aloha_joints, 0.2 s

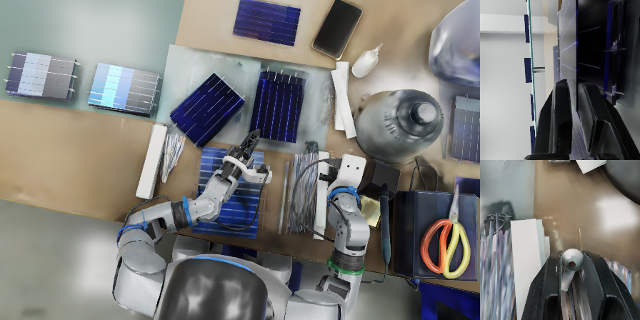R joints -9 -21 -8 -22 41 70 -17, 291 -218 21, 67 -3 -74, -4 -100 0, 16. L joints -26 25 -60 -6 53 44 -2, 331 -4 63, 90 -37 -21, -23 0 -97, 7. Camera 141 1 864, 15 3 -99, 19 -98 0
[-0.460, 0.445, -1.054, -0.109, 0.934, 0.759, -0.038, 0.08, -0.157, -0.358, -0.142, -0.378, 0.716, 1.219, -0.304, 0.20]

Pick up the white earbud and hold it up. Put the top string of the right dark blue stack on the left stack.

[-0.464, 0.450, -1.056, -0.114, 0.930, 0.753, -0.039, 0.00, -0.133, -0.389, -0.168, -0.524, 0.780, 1.284, -0.292, 0.01]
